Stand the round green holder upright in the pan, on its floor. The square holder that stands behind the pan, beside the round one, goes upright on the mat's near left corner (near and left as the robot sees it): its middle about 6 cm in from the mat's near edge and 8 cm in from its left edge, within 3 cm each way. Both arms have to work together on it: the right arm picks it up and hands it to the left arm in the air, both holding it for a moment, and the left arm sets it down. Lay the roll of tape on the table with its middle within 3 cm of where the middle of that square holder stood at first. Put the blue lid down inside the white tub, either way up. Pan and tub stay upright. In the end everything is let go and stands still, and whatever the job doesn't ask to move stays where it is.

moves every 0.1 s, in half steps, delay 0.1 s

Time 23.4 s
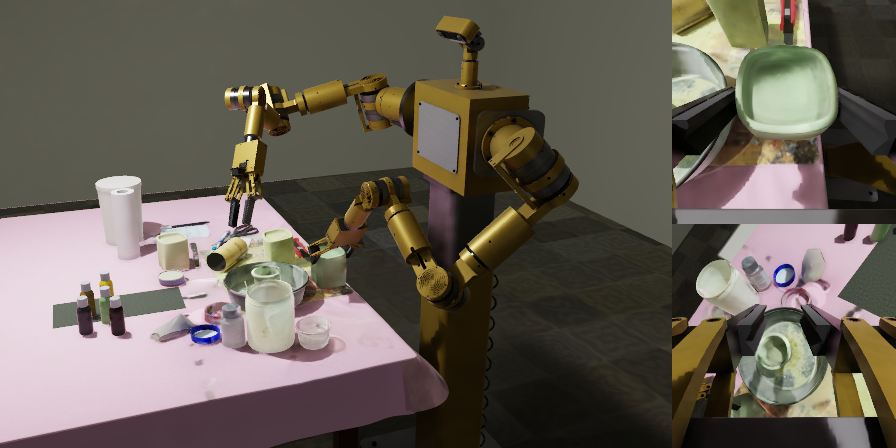C520 R434662693489577437420531552036e455618812 L495695714473571565592499539086e556664608

R460590471502516488500 L501512498
R465596474502514488500e522544461 L501506498
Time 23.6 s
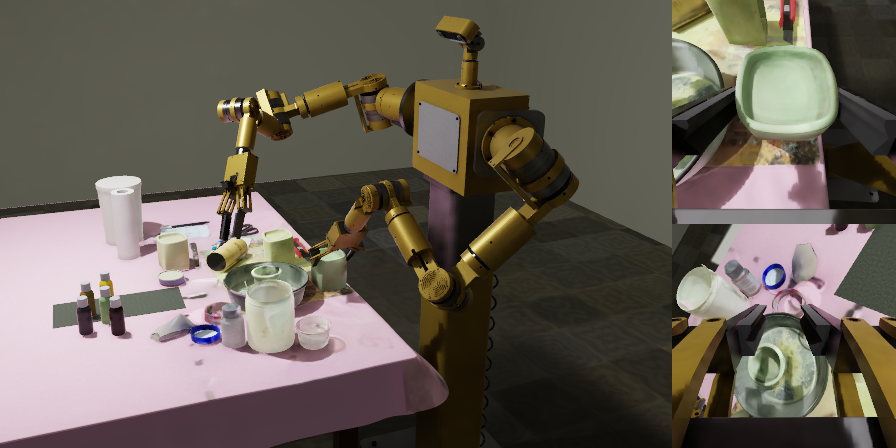C520 R429671689488578439425534557036e456621808 L495696714473571565592499539086e557664607

R470594477502512488500e525540460
R473592475502512488500
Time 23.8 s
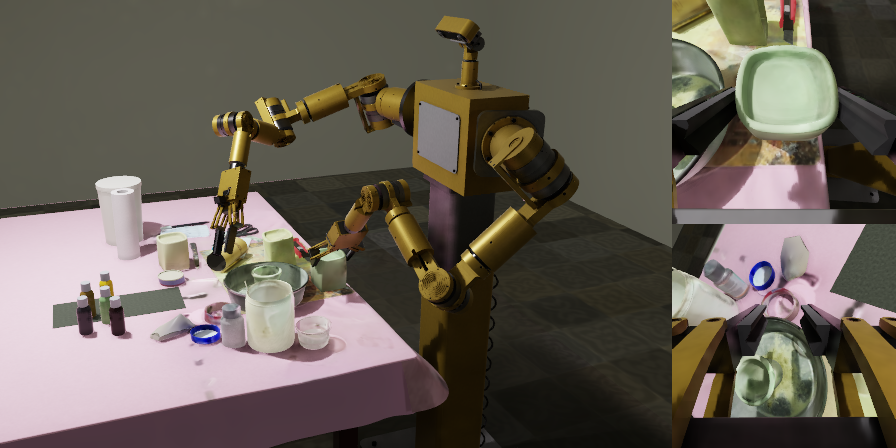C520 R423683686488579440431537562036e459626803 L495696714473571566592499539086e557664607

R481568482503510492500
R490544488502506494500
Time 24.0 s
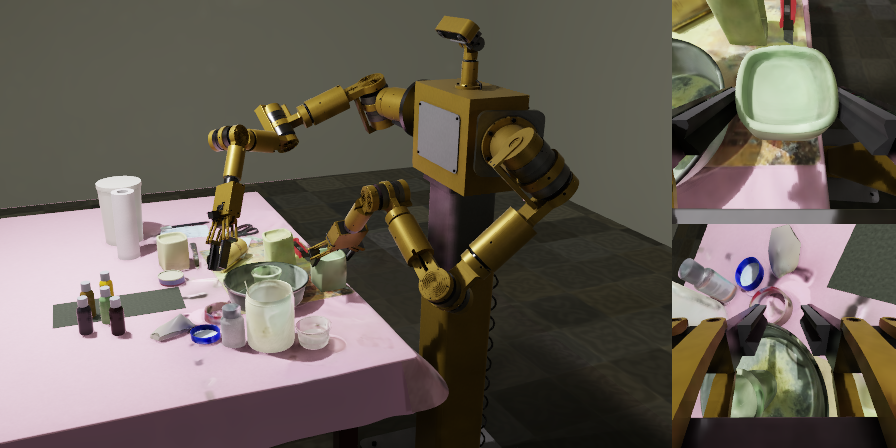C520 R421690684488580441434538565036e461628800 L495696714473571566592499539086e557664607

R496522494
R501506498
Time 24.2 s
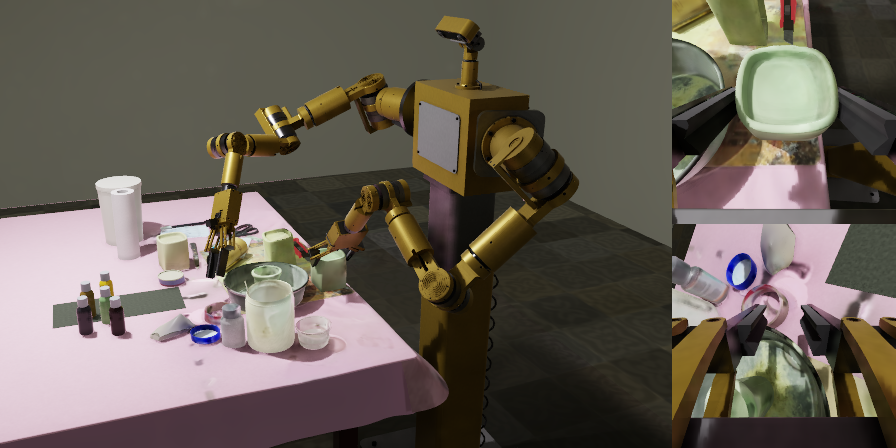C520 R420694683488580442436539566036e462629798 L495696714473571565592499539086e557664607

hold
hold
